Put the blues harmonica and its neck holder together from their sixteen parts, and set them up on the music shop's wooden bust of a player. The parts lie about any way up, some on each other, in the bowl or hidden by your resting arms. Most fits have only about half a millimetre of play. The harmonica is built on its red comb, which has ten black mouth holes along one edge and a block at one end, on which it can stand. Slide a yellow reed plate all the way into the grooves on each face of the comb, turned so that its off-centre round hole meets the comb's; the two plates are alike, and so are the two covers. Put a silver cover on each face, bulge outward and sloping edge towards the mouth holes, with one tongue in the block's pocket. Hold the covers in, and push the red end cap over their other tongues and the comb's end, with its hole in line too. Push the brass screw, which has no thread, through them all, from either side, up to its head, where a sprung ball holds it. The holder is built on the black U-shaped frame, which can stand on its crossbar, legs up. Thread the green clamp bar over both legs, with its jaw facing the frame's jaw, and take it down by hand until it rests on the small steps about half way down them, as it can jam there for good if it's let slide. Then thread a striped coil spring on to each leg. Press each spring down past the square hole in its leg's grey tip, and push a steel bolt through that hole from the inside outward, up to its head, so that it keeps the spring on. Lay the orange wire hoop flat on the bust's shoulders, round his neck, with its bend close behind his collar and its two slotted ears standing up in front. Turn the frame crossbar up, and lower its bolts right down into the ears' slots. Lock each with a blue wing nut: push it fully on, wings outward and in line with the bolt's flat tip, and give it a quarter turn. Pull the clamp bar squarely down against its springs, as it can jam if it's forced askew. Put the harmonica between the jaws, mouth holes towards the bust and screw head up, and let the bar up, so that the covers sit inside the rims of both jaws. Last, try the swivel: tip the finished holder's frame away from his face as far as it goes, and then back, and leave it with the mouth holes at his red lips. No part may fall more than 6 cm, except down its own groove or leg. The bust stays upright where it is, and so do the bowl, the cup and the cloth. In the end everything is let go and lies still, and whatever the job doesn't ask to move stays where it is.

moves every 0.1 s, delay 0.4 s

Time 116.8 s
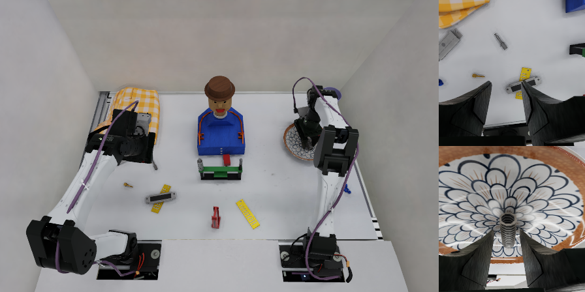C558 R590728394500600499597501523039 L432690360507585552599501485048

R500483497
R500483495
R499483492497500501500
R499486490496500501500
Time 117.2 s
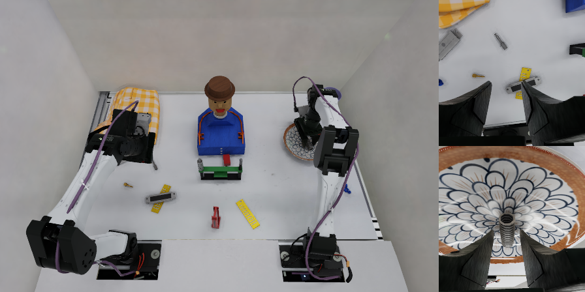C558 R590727395500600501597500523039 L432690360507585552599501485048

R499489489496501501500
R499491490496501501500
R499492491496501501500
R499493491496501501500
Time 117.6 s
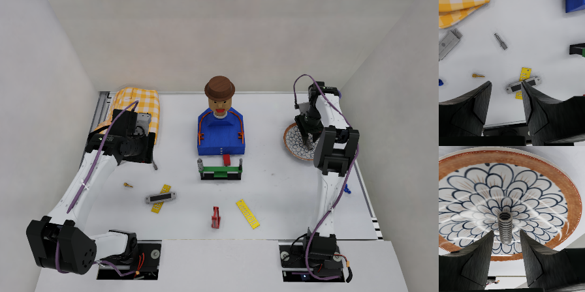C558 R590725397500600503597499523039 L432690360507585552599501485048

R499495491496501501500
R499496491496501501500
R499497491496501501500
R499498491496501501500
R499500491496501501500
R499501491496501501500
R499503491496501501500
R499503490496501501500
R499504489496501501500
R499503490496501501500
R499501490496501501500
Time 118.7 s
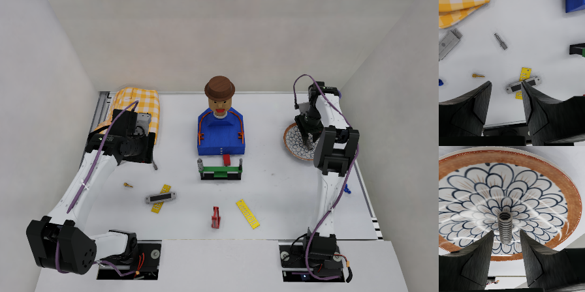C558 R590725397500600504597499523039 L432690360507585552599501485048

R499499492497501501500
R499500491496501501500
R499500490496501501500
R499499490496501501500
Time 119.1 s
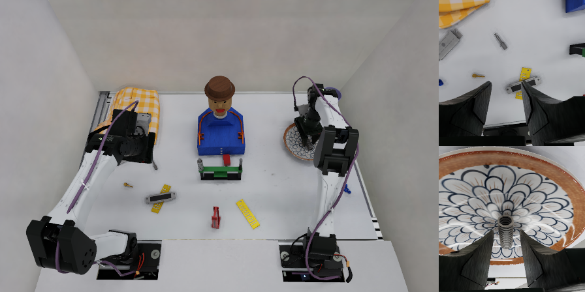C558 R590728396500600503597499523039 L432690360507585552599501485048

R499499490496501501500
R499498490496501501500
R499497490496501501500
R499497490496501501500
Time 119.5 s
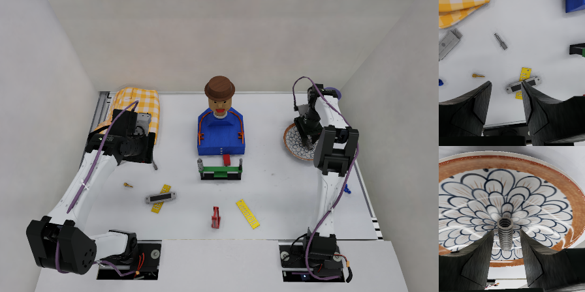C558 R590728397500600504597499523039 L432690360507585552599501485048

R499497490496501501500
R499498491496501501500
R500498494
R501498497
R501498500
R501498502
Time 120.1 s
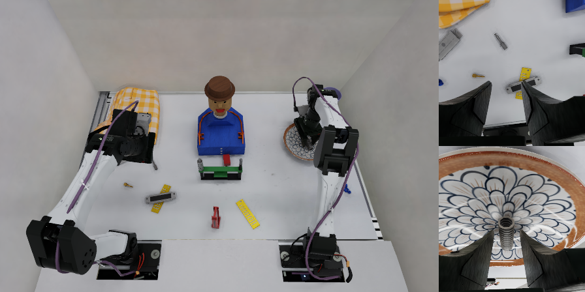C558 R590728395499600502597500523039 L432690360507585552599501485048

R501499503
R500499504
R500499504
R500499504
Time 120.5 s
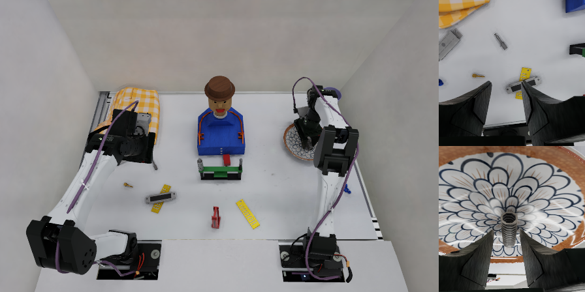C558 R589728394499600499597501523039 L432690360507585552599501485048

R501499504
R501499503
R501499503
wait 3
R500502498
R500502498
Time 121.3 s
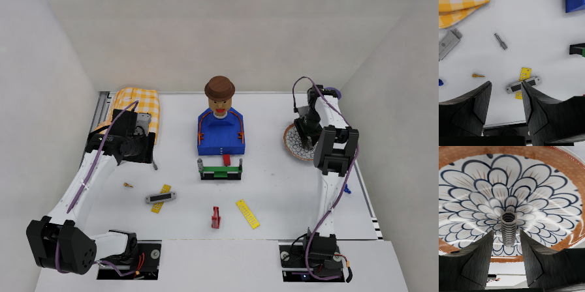C558 R590727394499600500597501523039 L432690360507585552599501485048

R500502498
R500503498
R500503498
R500503498
R500503497
R500503497
R500503497
R500503498
R499502499
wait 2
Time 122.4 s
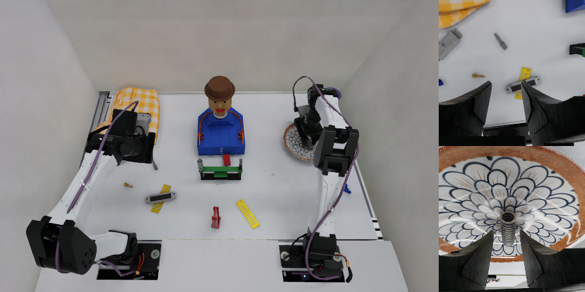C558 R590727394499600500597501523039 L432690360507585552599501485048

R500501500500500499460
R500500500500500499460
R500500501501500500474
R501500501501500500480
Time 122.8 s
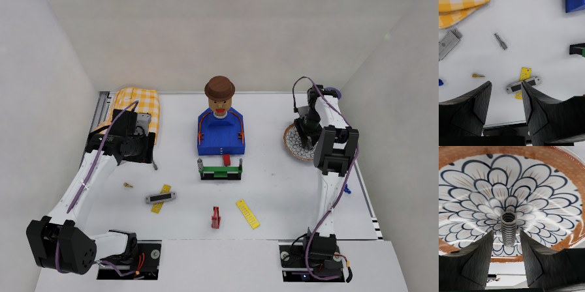C558 R589728394499600499597501523039 L432690360507585552599501485048

R501500501501500500480
R500500501501500500480
hold
hold
